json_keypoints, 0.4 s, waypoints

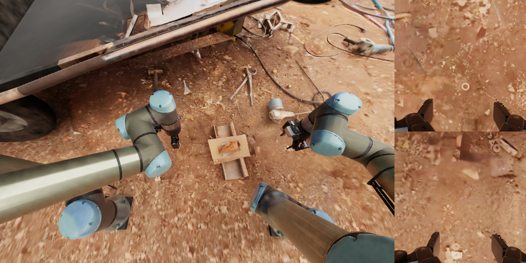R 349 -445 112, 0 0 -100, 97 26 0, 66. L 350 114 113, 0 0 -100, 99 15 0, 76. Camera 89 -14 759, 43 3 -90, 3 -100 -2
{"right": {"points": [349.4, -444.5, 232.3, 307.6, -455.7, 112.4, 390.6, -433.6, 112.1]}, "left": {"points": [349.6, 113.6, 233.0, 397.2, 121.1, 113.2, 302.7, 107.1, 112.9]}}

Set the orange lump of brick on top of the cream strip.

{"done": true}
